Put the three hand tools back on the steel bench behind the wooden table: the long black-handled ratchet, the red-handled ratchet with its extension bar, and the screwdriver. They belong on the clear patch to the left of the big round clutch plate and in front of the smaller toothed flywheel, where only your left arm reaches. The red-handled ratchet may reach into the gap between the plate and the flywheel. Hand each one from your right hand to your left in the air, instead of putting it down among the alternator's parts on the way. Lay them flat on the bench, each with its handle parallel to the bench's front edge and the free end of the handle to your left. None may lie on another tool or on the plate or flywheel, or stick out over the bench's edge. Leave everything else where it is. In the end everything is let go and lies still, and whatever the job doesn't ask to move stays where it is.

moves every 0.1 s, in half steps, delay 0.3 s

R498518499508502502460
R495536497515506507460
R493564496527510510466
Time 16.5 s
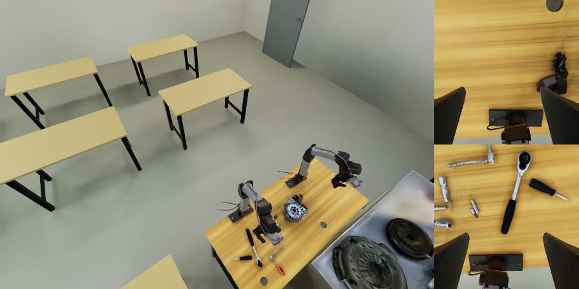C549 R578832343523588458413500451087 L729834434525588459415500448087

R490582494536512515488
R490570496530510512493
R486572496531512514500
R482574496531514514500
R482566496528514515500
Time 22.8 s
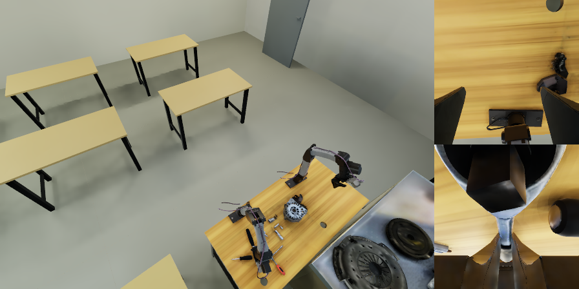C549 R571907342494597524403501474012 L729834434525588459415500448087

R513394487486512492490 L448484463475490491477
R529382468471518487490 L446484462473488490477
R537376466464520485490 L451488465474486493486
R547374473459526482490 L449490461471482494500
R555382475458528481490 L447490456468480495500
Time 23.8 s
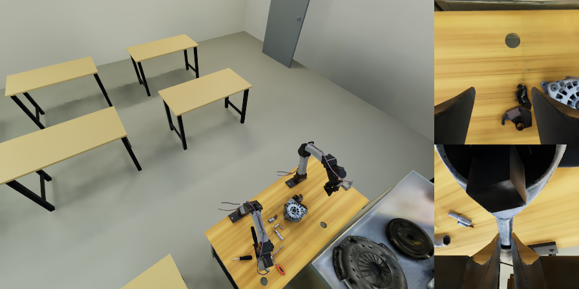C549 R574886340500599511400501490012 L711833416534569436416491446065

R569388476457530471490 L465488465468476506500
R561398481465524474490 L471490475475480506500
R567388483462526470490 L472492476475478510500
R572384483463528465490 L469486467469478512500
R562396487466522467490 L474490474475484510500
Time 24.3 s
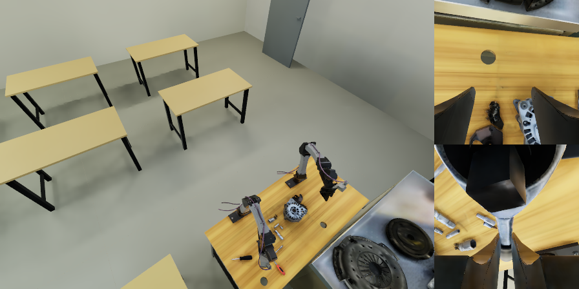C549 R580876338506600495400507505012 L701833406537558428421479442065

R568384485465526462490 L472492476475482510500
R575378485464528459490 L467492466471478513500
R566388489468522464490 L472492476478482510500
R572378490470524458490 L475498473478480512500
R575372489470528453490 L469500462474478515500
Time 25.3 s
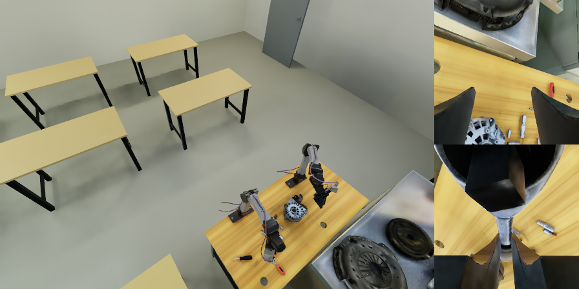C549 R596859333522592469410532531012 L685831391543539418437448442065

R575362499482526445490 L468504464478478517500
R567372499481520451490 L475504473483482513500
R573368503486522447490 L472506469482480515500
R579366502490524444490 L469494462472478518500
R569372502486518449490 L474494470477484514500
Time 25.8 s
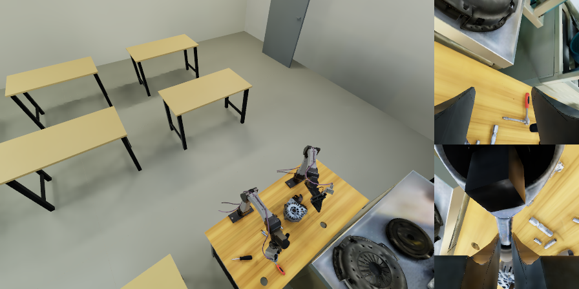C549 R606852330530587461423546544012 L677831383546532417448434446065

R576374502492520448490 L472496469479482515500
R581382503500524446490 L466490463473478517500
R595382502507528443490 L452490452469476521500
R602388502511528441490 L450486448465474523500
R601412520516524447490 L457478452465474523500
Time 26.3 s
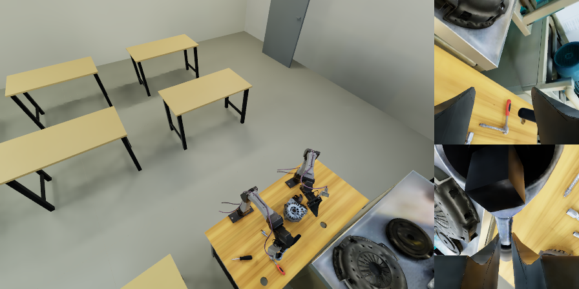C549 R615844329538581456440558555012 L670833376551526418460423451065

R597430536522518453490 L461474457466474521500
R585436545520512460490 L470474465470476519500
R577440547516506466490 L469476467470476519500
R563440546512504470490 L469476467471478517500
R554442542508500472490 L468478468472480515500
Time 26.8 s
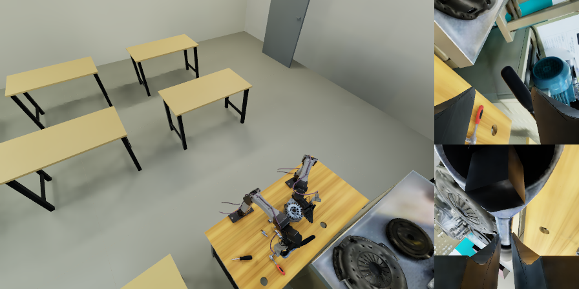C549 R630844330544580460460557572012 L659836366558519421475412460065

R542438535504500474490 L479480480478486512500
R531438526500498477490 L484480483481486512500
R526440518497498477490 L484478483482488510500
R525440517496496479490 L480480483483488508500
R523440519496496479490 L481490486487490506500
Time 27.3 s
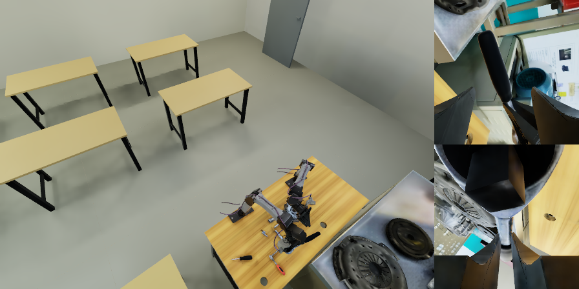C549 R637846336547582466466552578012 L653835360565514425487406470065

R522440518496496479490 L482490487487492506500
R522440518496496479490 L484488488487492506500
R522440518496494479490 L484486488490492505500
R522440518495494481490 L484486488490492505500
R522440518495494481490 L488486493491494504500
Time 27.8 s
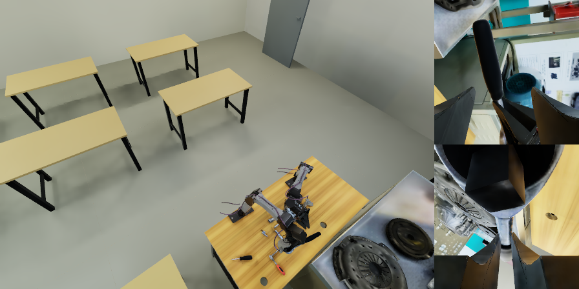C549 R638846335547582466467552579012 L651835357568512428492403477065

R522440518495496481490 L493488496492496502500
R522438518495496481490 L494488499494498501500
R522438518495496481490 L494490499
R522438518494496480490 L496494500
R522438518494496480490 L496494500
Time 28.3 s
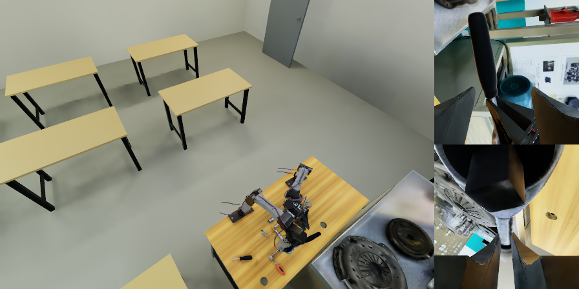C549 R638846335547582467467551579012 L649834355570511429496402481065

R521438520495496481490 L496494500
R521438520495494481490 L494494499
R521438520494494480490 L496494500
R521438520494494480490 L494494499
R521438520495496481490 L494494499
R521438520495496481490 L494494499
R521438520495494481490 L494494499
R521438520495494481490 L494494499
R521438520495494481490 L496494500
R521438520495496481490
R521438520495496481490
R500500500500500500490
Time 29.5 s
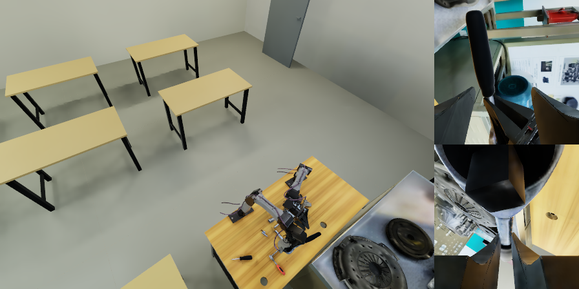C549 R638846335547582467467551579012 L648833355570510429496402482065

hold
R502494501
R506470506495498492490
R509450508492498486490
R511444509492498486490
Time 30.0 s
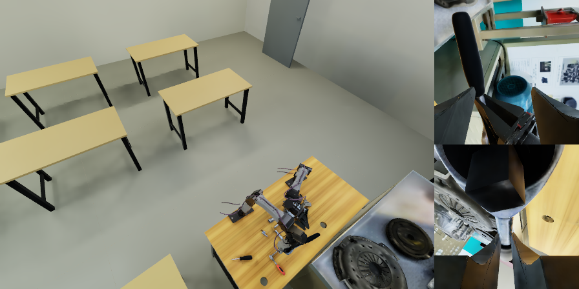C549 R637851335543585469465548581012 L648833355570510429496402482065

R511444509492498486490
R511442509491498485490
R511442509492498483490
R511442509492498483490 L499524486501500506500
R511442509492498483490 L498546468504502512500
R512438507492498483490 L497562456502502520500
R512438507492498483490 L496568449498504527500
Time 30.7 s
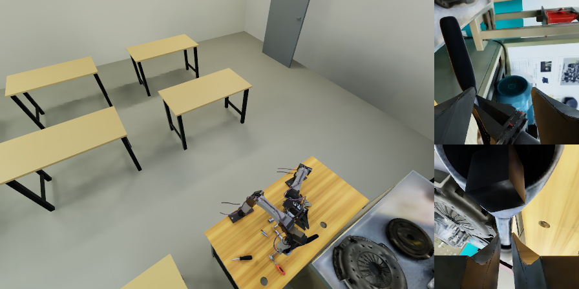C549 R637853335541586470464546581012 L648833355570510429495402481065

R512438507492498483490 L504542463494502525500
R512436507492498483490 L509534463495502523500
R512436507492498483490 L508528465496502521500
R512438507492498483490 L509532463497504517500
R512438507492498483490 L510528473497504512500
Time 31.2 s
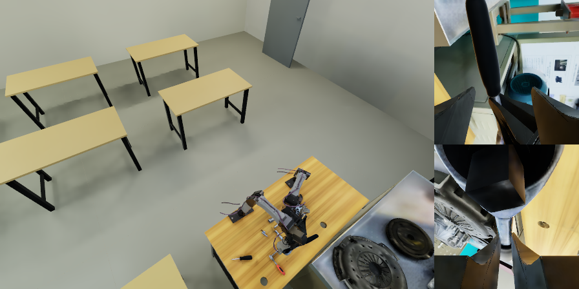C549 R637854335541586470464546581012 L646845349568518429500403475065

R512438507492498483490 L508516484496502510500
R512438507492498483490 L507506493498502508500
R512438507492498483490 L508506495
R512440507492498483490 L508506495
R509442505491498485490 L509506496
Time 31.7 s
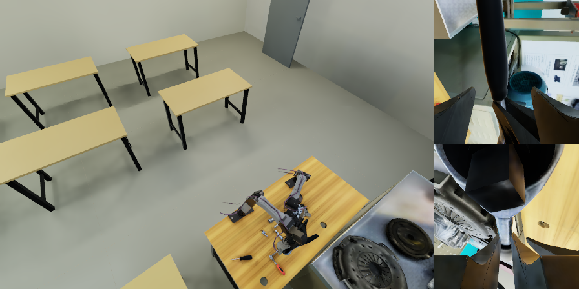C549 R637854335541586470464546581012 L647849344566521428506403477065

R508450502493498489490 L509506496
R506464501495500492490 L509506496
R504474500497500493490 L509506496
R501482503 L509506496
R501482503 L509506496
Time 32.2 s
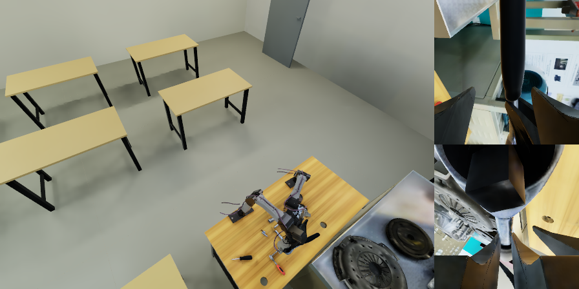C549 R638849335545583468466549580012 L646849344565521427506403477065

R502482504 L508504498
R502482504 L504506500
R502482504 L503506502
R501482503 L503506502
R501482503 L503506502
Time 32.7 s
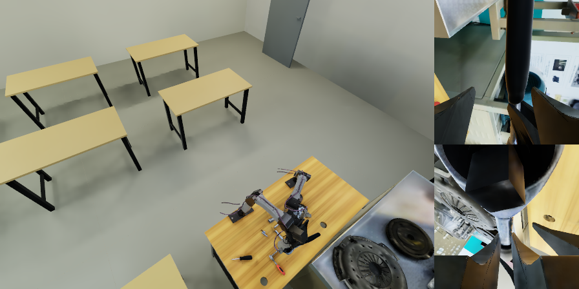C549 R638848335545583468466550580012 L647849343565522427508403478065

R501484503 L503506502
R501484503 L503506502
R501484503 L502506504
R501484503 L503506502
R501484503 L503504502
R502484501 L503504502
R502486501 L503504502
R500492500 L503504502
R500494500 L502504504
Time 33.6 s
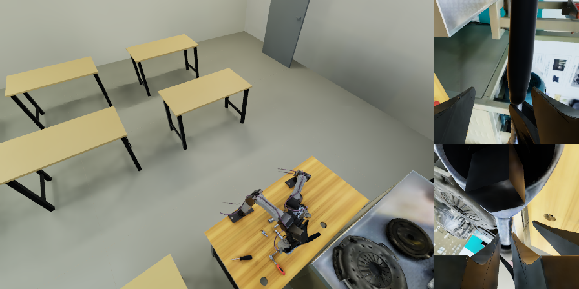C549 R638848335546583468466550580012 L647849343565522427508403478065

R500494500 L502504504
R500494500 L503504502
R500494500 L502504504
R502494501 L502504504
R502494501 L503504502
R500494500 L502504504
R500494500 L503504502
R500494500 L502504504
R502494501 L502504504
R502494501 L511490497500498496500
R500494500 L519476493497498493500
R500496500 L521476489498498492500
L524484491502498489500
L519488495504500490500
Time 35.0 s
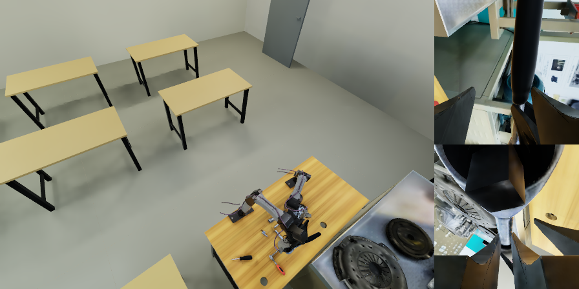C549 R638847335547582467467551580012 L647848343565521427509403480065

L515492495505500491500
L515492495505500491500
L510490495
L507490497
L503492499
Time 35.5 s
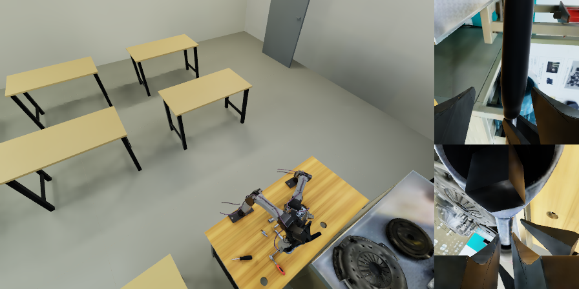C549 R638846335547582467467551579012 L651846340566518427507402481065

L500492500
L498492499
L498492499
L500492500
L500492500
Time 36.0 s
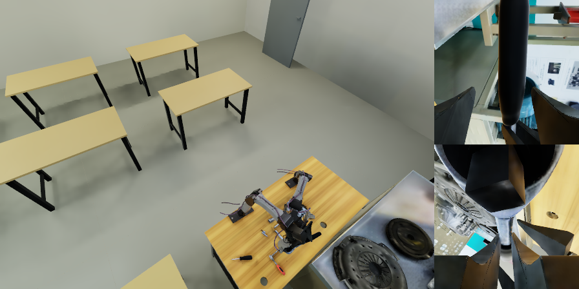C549 R638846335547582467467551579012 L652846340567518428505402480065

L500492500
L500492500
L500492500
L500492500
L500492500
L500492500
L500492500499500502460
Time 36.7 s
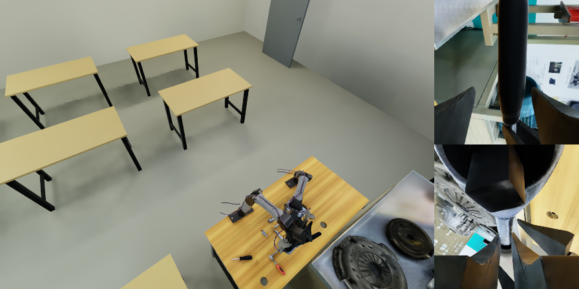C549 R638846335547582467467551579012 L652846340567518428504402480065

L500492500499500502460
L500492500497500501460
L502504501503500499471
L502504501503500499471
L502504501503500499471
R503500499498500499534 L502504501
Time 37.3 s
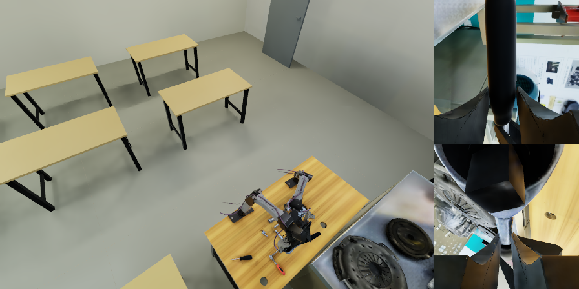C549 R638846336546582467467550580012 L652844339566518427505402481031

R503500499498500499534 L502504501
R500502500500500500525
R492522505506500509500 L496486502491498506490
R492542502509502512500 L500468504486496508490
R491552499510502513500 L503464507484494507490
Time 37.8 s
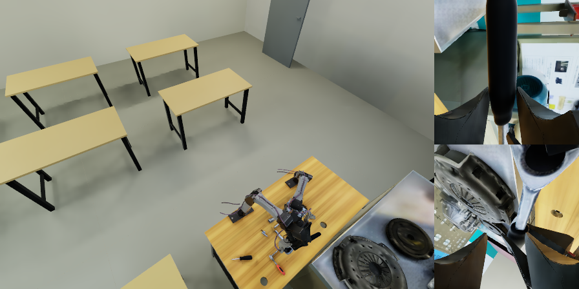C549 R639842335551578464469555577045 L653848339566520428501403475030

R490556501511502516500 L506464506486494508490
R477540507511502516527 L506466506487494506490
R464526513509502515527 L506464506487494506490
R445506518507498516516 L505464508487494506490
R430492518503494518500 L505464508487494506490
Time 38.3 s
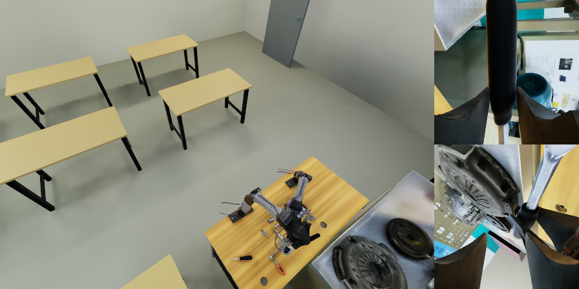C549 R639839336553577464470557577050 L652850339565521427501403474031

R435496510500494519500 L506464506487494506490
R448524496496484526500 L528464515490494505490
R456556487493474534500 L550462521494494506490
R462576481493472538500 L573458531496494507490
R470584479495472539500 L594426539492492509490
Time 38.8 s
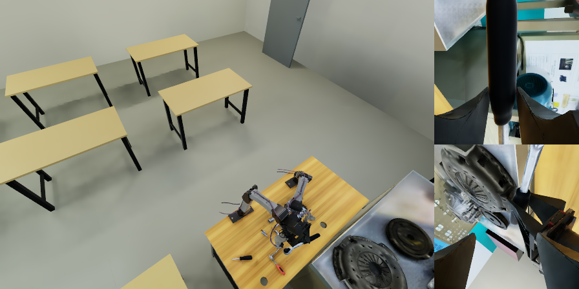C549 R630830339552577463467558575071 L652850339565521427501404474031

R477590481498474538500 L603394542487490510490
R480586483503482533500 L572380535479492511490
R483582485508488529500 L541386525478494510490
R482584484507488530478 L546410528483496508490
R479590480505484534478 L561428535490498508490
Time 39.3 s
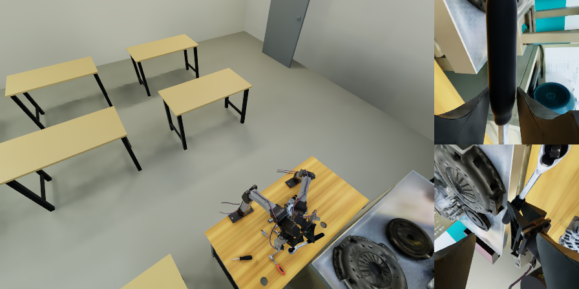C549 R626831337551577462451562561071 L666858343567528431501407462031

R475596475504480535487 L580428542496496507490
R477590476505484534500 L572418532489494507490
R476590478505484534500 L573410533486492508490
R478590479504482535500 L571414537486494508490
R472592476503480537500 L578420541489496507490
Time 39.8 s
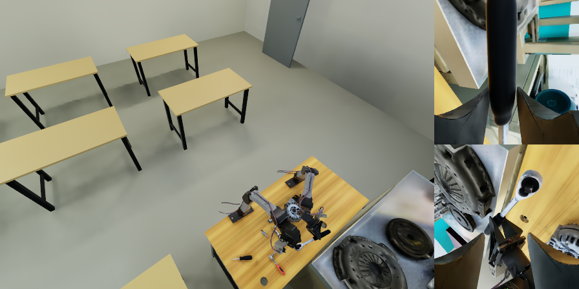C549 R625834336549579462441561553050 L676856347567533433502409458031

R476586478505484534500 L562424533488496504490
R472586476503484533500 L566426534490494505490
R471586478502482534500 L569430537491496506490
R469592474501480536500 L575432542491496506490
R474588477505486534500 L560430532488496504490
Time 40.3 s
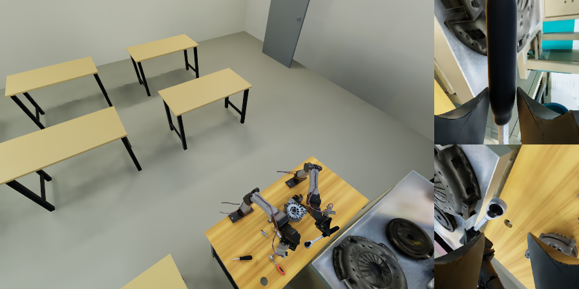C549 R624838334546581464431559542050 L691853351568537437506411454031

R472590476505484534500 L562428533488494504490
R470590477504482535500 L565434535490496505490
R466592475501480536500 L570436538491496506490
R471586478503484533500 L558434531488496504490
R470588479505484534500 L560434532487494502490
